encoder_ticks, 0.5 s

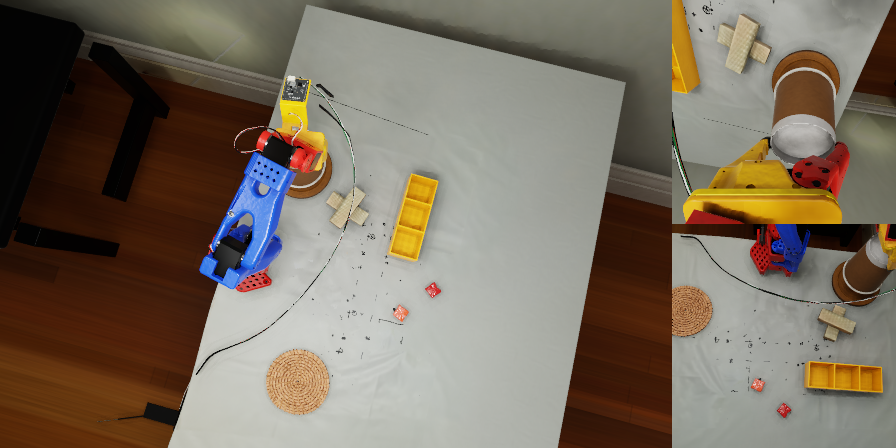R joints -77 -26 14 82 113, 38 184 139, 8 34 -94, -99 -11 -12, 63. Camera 136 -7 800, -4 13 -99, 97 26 0
1175,1749,2208,2978,3338,63

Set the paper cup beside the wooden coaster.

1276,2060,1748,3065,3338,59
